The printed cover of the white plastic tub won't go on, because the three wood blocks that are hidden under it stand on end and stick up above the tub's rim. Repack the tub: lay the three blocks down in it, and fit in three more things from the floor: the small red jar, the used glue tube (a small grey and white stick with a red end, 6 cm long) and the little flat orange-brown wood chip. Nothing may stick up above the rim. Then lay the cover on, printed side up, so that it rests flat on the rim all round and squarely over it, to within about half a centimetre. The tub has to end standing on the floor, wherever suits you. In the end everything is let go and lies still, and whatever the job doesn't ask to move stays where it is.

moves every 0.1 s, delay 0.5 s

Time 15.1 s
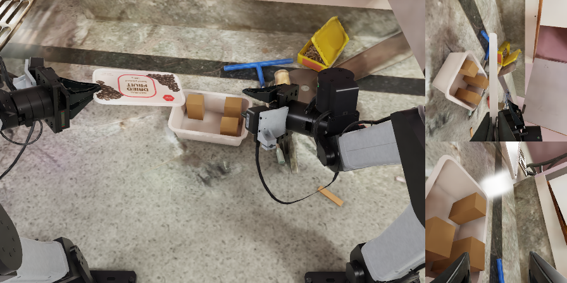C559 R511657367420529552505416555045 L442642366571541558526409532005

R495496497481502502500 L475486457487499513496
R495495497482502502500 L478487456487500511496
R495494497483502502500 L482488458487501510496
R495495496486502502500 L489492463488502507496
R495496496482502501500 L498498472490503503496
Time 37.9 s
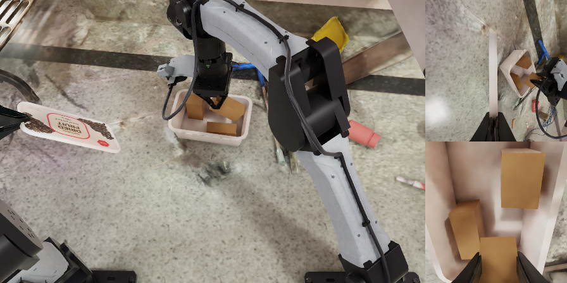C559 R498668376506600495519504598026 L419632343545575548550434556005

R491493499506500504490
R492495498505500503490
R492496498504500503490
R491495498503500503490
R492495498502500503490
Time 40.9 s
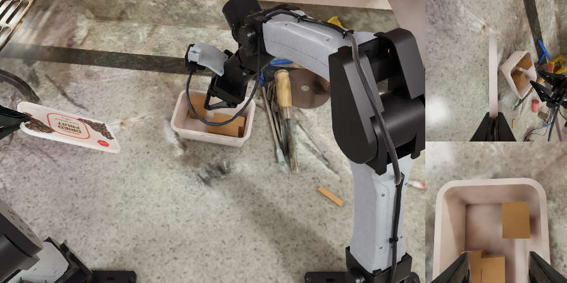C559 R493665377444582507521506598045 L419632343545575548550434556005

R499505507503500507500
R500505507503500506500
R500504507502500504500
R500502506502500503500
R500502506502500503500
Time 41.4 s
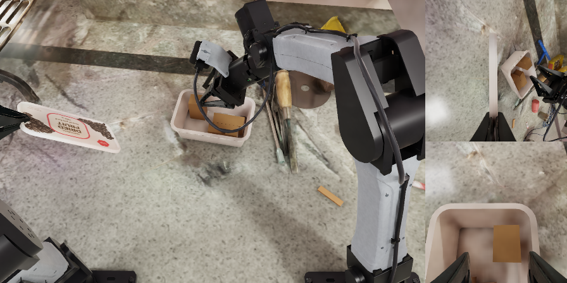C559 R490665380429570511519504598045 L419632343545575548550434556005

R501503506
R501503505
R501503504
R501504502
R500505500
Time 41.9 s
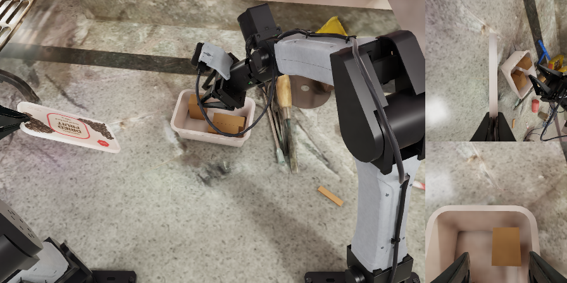C559 R490666380426567512518503598045 L419632343545575548550434556005

R500506499
R501507499
R501506499
R501505499
R501502500
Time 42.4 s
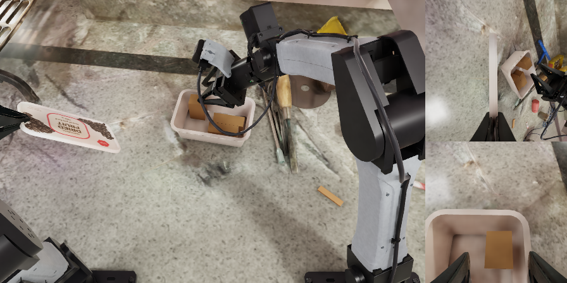C559 R490665382425564514518501598045 L419632343545575548550434556005

hold
hold
R499502500501502504500
R498505500502504509500
R496506501502504508500
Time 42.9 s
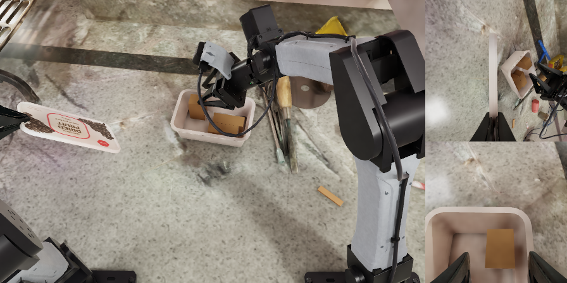C559 R490667381425565513518502598045 L419632343545575548550434556005

R493499506503502507500
R489492512505501505500
R488496509504500503500
R488499507503500502500
R489499507503500502500
R489497506504500501500
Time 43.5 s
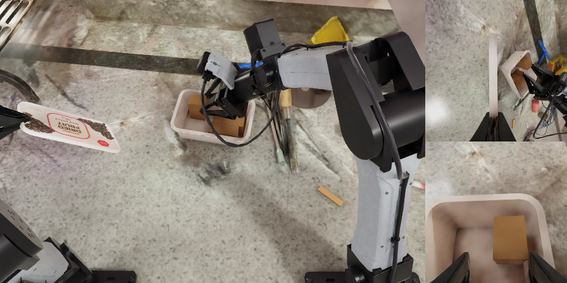C559 R491671379423562514521505598045 L419632343545575548550434556005

R489497506504499501500
R491496506503499501500
R492496506503500500500
R493497506503500500500
R494498506503500500500
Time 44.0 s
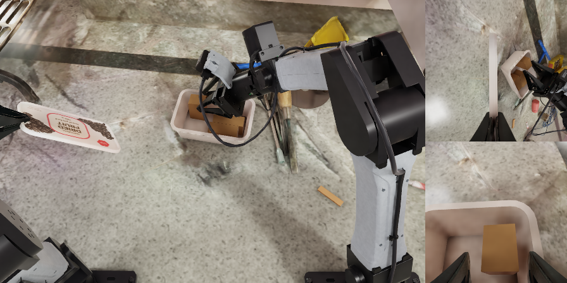C559 R489673382421559516523505597045 L419632343545575548550434556005

R494499506503500500490
R495501506503500500490
R495500505503500500491
R495497505503500500500
R496496504
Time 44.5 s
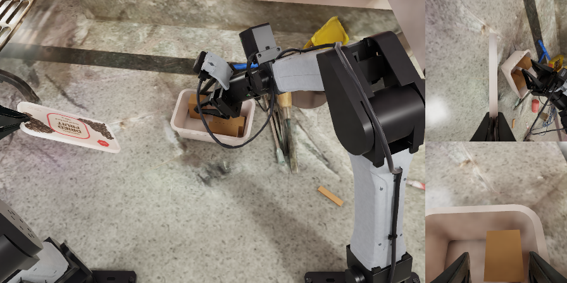C559 R488673382420559515522505597045 L419632343545575548550434556005

R496497504
R496496504
R496496504
R496496504
R496496504
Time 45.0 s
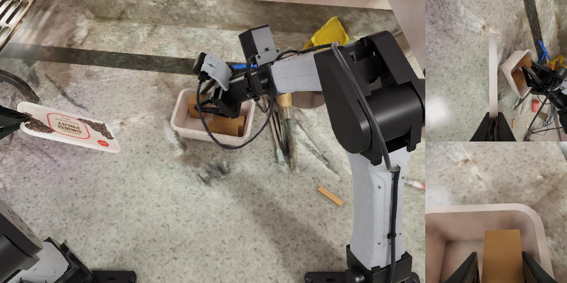C559 R487674382420558515522505597033 L419632343545575548550434556005

R498497504
R500498504
R501499503
R501500502501501499484
R501500501501501499484
R501500500500500500491
R500500499500500500492
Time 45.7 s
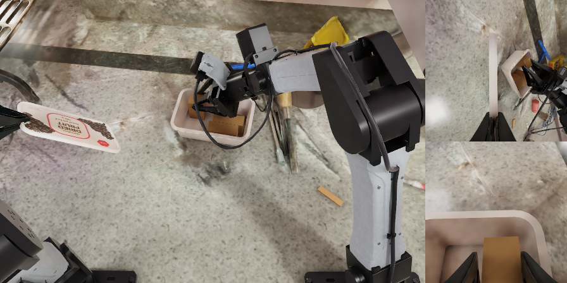C559 R486674383420558516522503598033 L419632343545575548550434556005

R500483499500500500492
R500467499
R504459498498500494490
R506452497498500489490
R510458495497499482490
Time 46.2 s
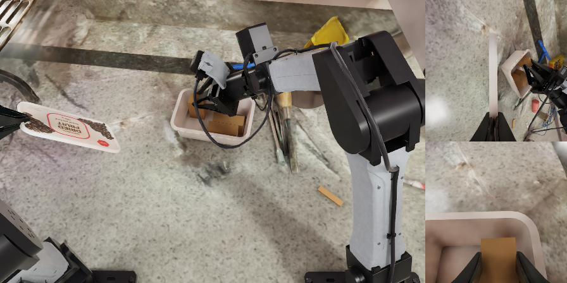C559 R486673383421558517522502597026 L419632343545575548550434556005

R513472490496498477490
R518488486493498473490
R522499483490499471490
R524506482489499469490
R526514481487499468490
R527519480486499468490
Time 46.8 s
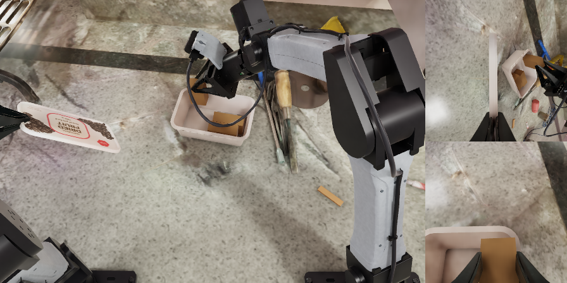C559 R486662387427567517524501597025 L419632343545575548550434556005

R527519480486499468490
R527517481487499469490
R526514481488499472490
R525511481489499475490
R525510481490499478490
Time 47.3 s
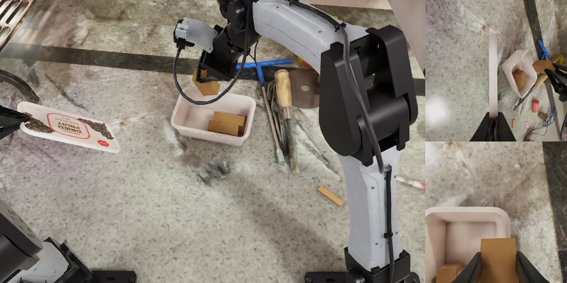C559 R490658387452587514524498597025 L419632343545575548550434556005

R524511482490499479490
R522511482490500480490
R521512483490500481490
R519511483491500485490
R518510483491500488490
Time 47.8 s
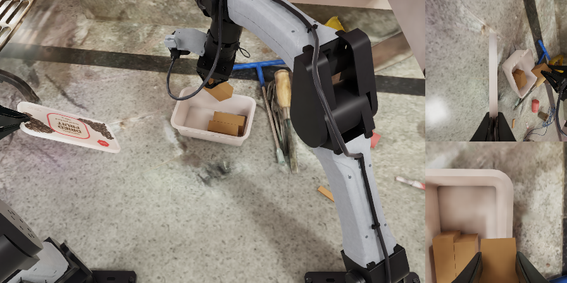C559 R495662386480598507523498597025 L419632343545575548550434556005

R516509483491500491490
R513508485492500493490
R511508486493501494490
R511508487493501495490
R509507489493500496490
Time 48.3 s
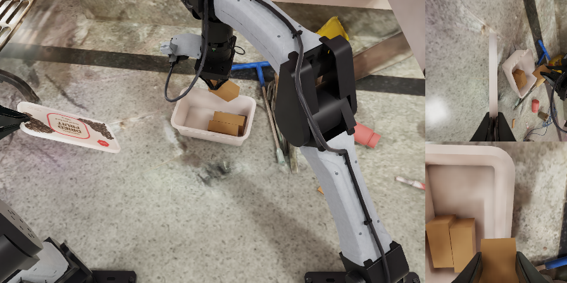C559 R497663385495600505522496597025 L419632343545575548550434556005

R506507491494500497490
R503506492496500498490
R502506494496500499490
R502506494497500499490
R501502498
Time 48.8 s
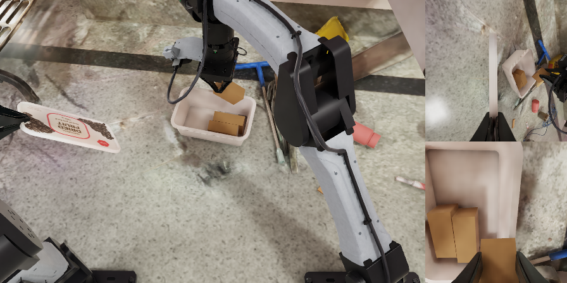C559 R500663384500600502522498597025 L419631343545575548550434556005

R497494502502500502490
R495489506504500503490
R495490507504500503490
R495490506504500503490
R497492505503500503490
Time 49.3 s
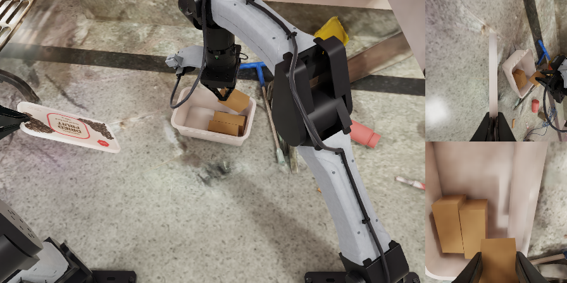C559 R502667380505600495522504597025 L419631343545575548550434556005

R498494503502500502490
R498495503502500502490
R497495502
R498495502
R499495502
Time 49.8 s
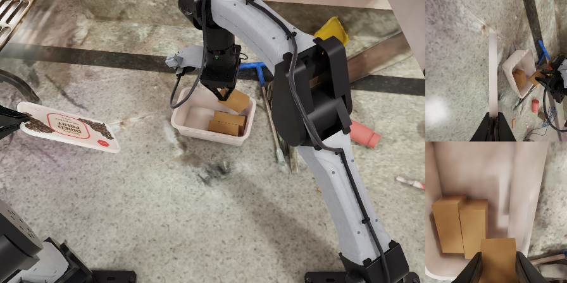C559 R502666381504600496522503597025 L419631343545575548550434556005

R500495501
R500496501
R500496500
R500496500
R500497502501502500490
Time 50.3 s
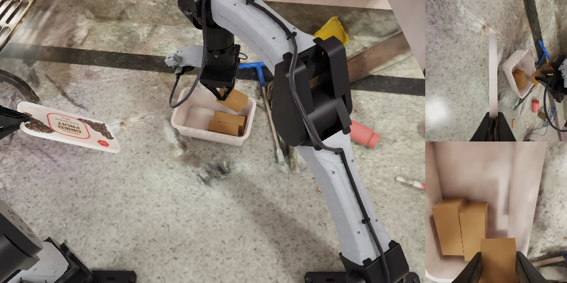C559 R501666381503600496522503597025 L419631343545575548550434556005

R500497504501504500490
R500498503501503500490
hold
R503508498498502498490
R503510499497501498490
R503513498497501498490
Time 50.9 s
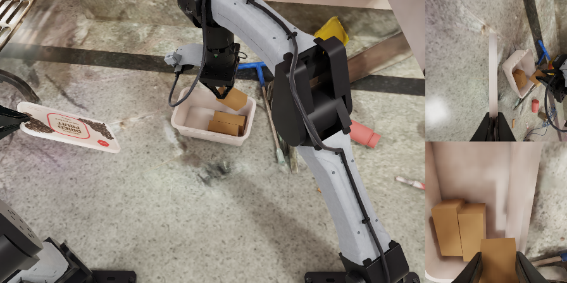C559 R501665382502600498523502597025 L419631343545575548550434556005

R503516498497501498490
R503520498497501498490
R503524497497501498490
R502524496
R501522496
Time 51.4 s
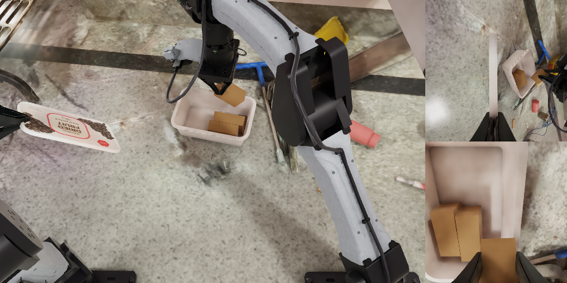C559 R500664383501600500524500597025 L419631343545575548550434556005

R500517497
R499514497
R499511498
R500511497
R500509498
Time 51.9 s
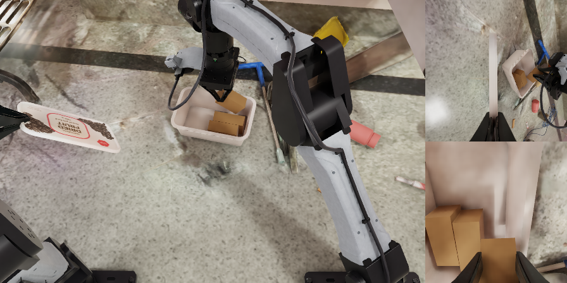C559 R501670382502600497524502597025 L419631343545575548550434556005

R501507496
R501507496
R501506496
R501507496499500499514
R501507496499500499508
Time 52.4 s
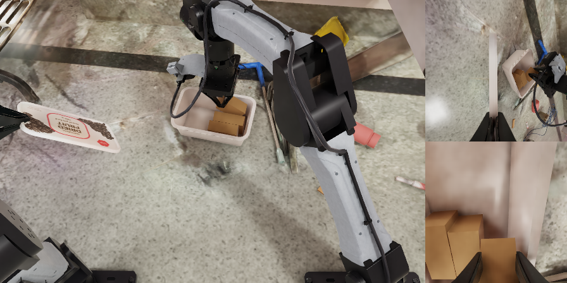C559 R501673382502600498525501597025 L419631343545575548550434556005

R501507496499500499505
R500504498
R499488497
R499474496
R506464494499501500500
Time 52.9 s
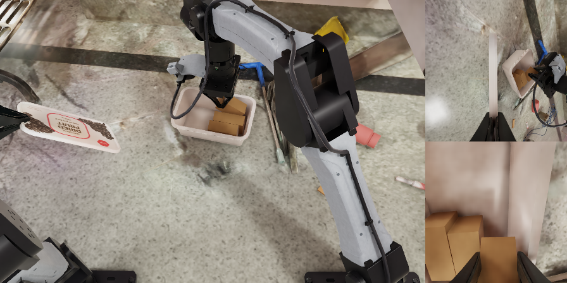C559 R501674381501600499525501597031 L419631343545575548550434556005

R513458492499503501500
R530470488497505499500
R540482487496506498500
R550495488495508497500
R540502492495506497500
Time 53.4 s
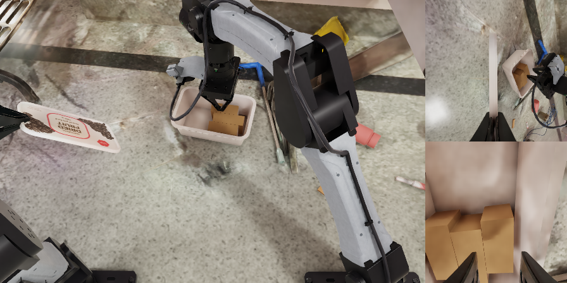C559 R500672380502600498525501597033 L419631343545575548550434556005

R536505494496505498525
R536504494498504499525
R543503491498504499513
R534499496500503500500
R535499499502504500500
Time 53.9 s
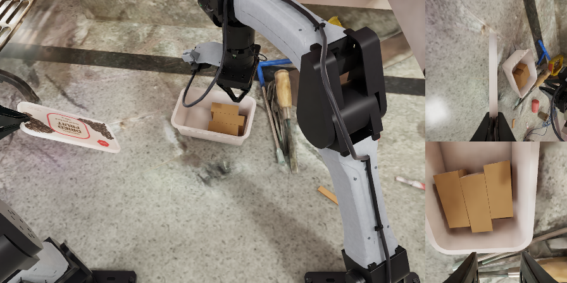C559 R511662377502600497532503595033 L419631343545575548550434556005

R536502497502504499500
R543504493501505499500
R534503497501503499500
R536502498502503499500
R537504496503503498500
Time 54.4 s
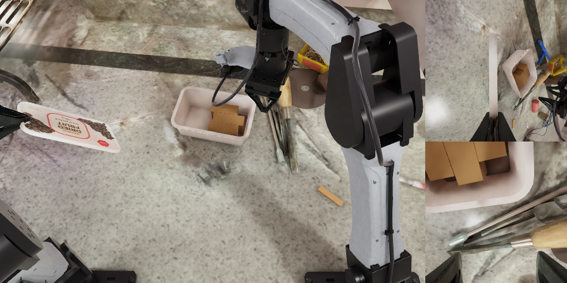C559 R526663374503600493541505591058 L419631343545575548550434556005

R543505491502504498500
R535503495502502498500
R536502497504502498500
R537504495504502498500
R544506490504503498500
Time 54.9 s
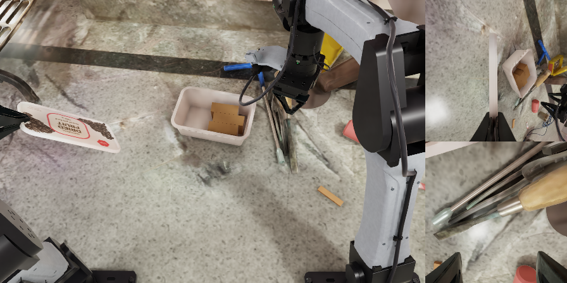C559 R539664371502600494548504587058 L419631343545575548550434556005

R536504495503503498500
R536504496504502498500
R533505496504501497500
R533506492503501497500
R533504494503502497500
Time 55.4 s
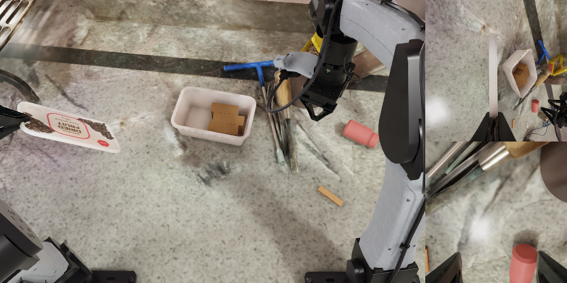C559 R553665367502600497554501584058 L419631343545575548550434556005

R526503497503501498500
R519508498
R514511499
R511512499500498498500
R510512500
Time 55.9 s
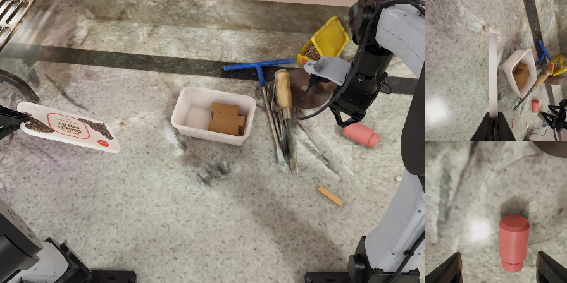C559 R566666364502600502560497580058 L419631343545575548550434556005

R510512499500499498500
R511511499
R512511498
R510509499500500498500
R508508499
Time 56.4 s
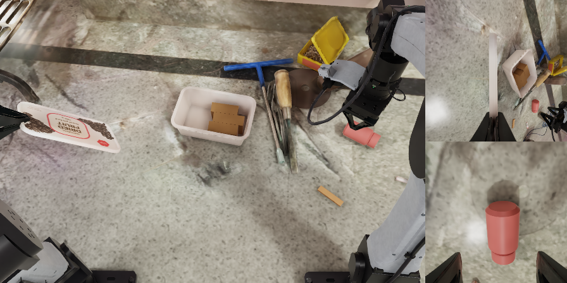C559 R572668364503600505561494579058 L419631343545575548550434556005

R507506499
R506504499
R506504498
R506504498
R505504497
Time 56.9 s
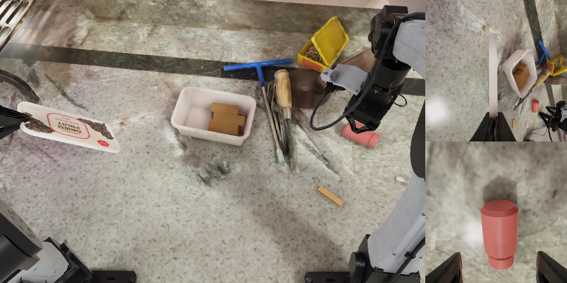C559 R573671363504600506562493578058 L419631343545575548550434556005

R503503498
R501503498
R501502499
R500502499
R500502500
R500502500
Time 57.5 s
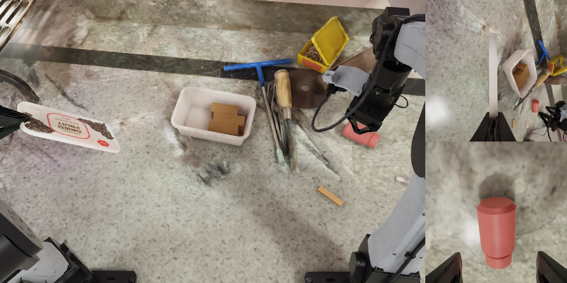C559 R575671363505600506561492578058 L419631343545575548550434556005

R500502500
R500502500
R500502500
R500502500
hold
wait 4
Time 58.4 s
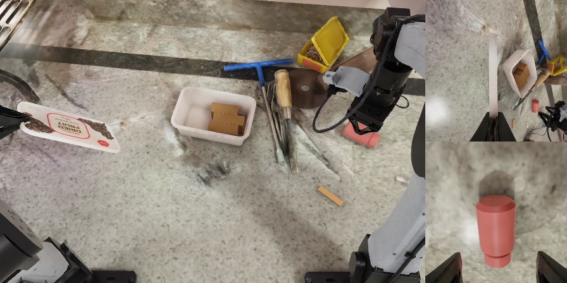C559 R575671363505600506561492579058 L419631343545575548550434556005

R503503498500498501500
R507507495500496500500
R506515496500497500500
R503521498
R500523502
R500523504
R500519504
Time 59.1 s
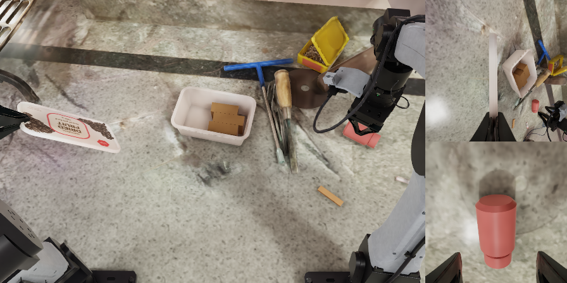C559 R576672363505600506561492579058 L419631343545575548550434556005

R501515505
R501510505
R500507503
R499505501
R499503500
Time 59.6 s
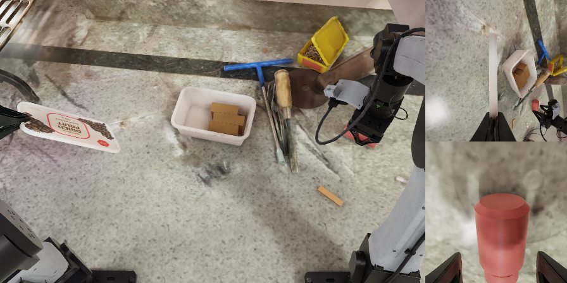C559 R577680361505600504559494580058 L419631343545575548550434556005

R499503500
R499502499
R499502499500499501472
R499502499500499501472
R499501499500500501485
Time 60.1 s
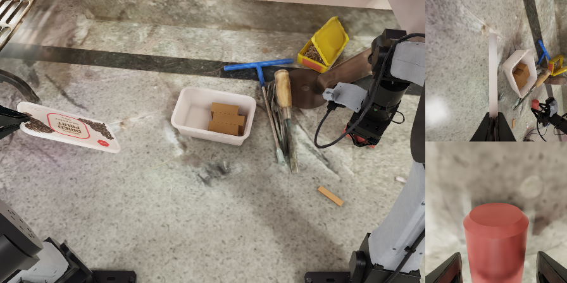C559 R578683363506600506559492580058 L419631343545575548550434556005

R499501499500500501493
R499501499500500501493
R499501499500500501493
R498486498
R497470496
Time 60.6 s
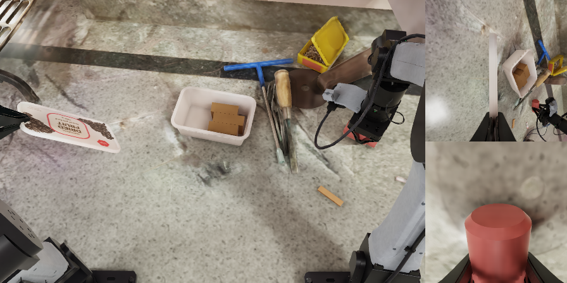C559 R578683363506600506559492581038 L419631343545575548550434556005

R492455498500502501490
R489440502501503500490
R472433512503511500490
R455435513502518501490
R446450508500521502490
R449462502499523503490
R456471499498525503490
R472478499498520502490
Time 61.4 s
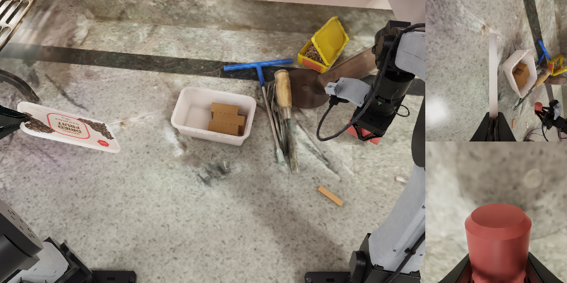C559 R576675362504600503560495580038 L419631343545575548550434556005

R472485504499520501490
R466492506499520502490
R457493509499521502490
R453494512500522502490
R454495513500523503490
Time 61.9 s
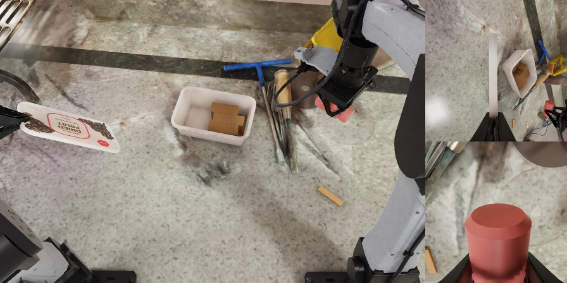C559 R557661366502600503574497568038 L419631343545575548550434556005

R455497513500524503490
R469495509501519502490
R467494509501518502490
R464492510501519502490
R456493514502521502490
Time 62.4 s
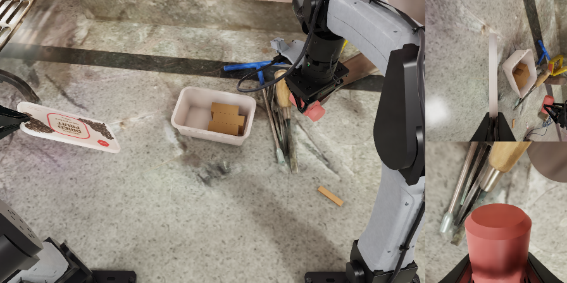C559 R543661368500600499586500551038 L419631343545575548550434556005

R465493510502516502490
R465492507501517502490
R464489508501519501490
R457488512501521501490
R452490511501521502490
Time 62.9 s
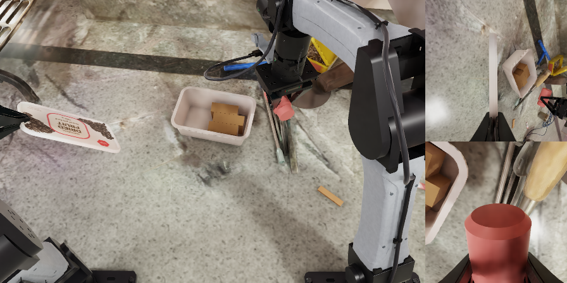C559 R527663371497600498595504530037 L419631343545575548550434556005

R451491507501522502490
R455491506501523502490
R456492506501523502490
R459493506501522502490
R464494504501519502490
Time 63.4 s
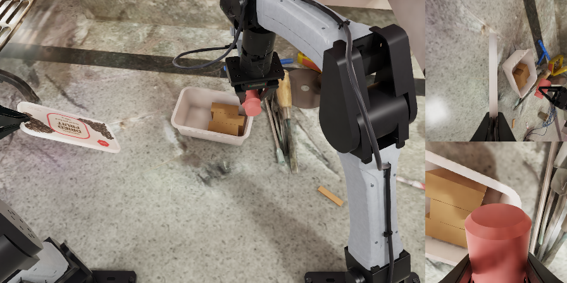C559 R513663374495600498599505514038 L419631343545575548550434556005

R471495502501517501490
R481493501501513500490
R486497502501510500490
R489500502502508500490
R490502502502506500490
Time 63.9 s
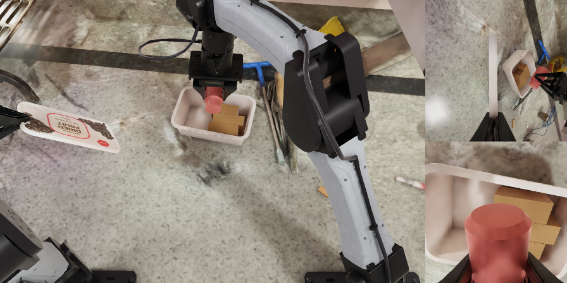C559 R495664377491600499599509491037 L419631343545575548550434556005

R490502502503505500490
R490504502502504500490
R490506502502504500490
R490506502502503500490
R490505502503503500490
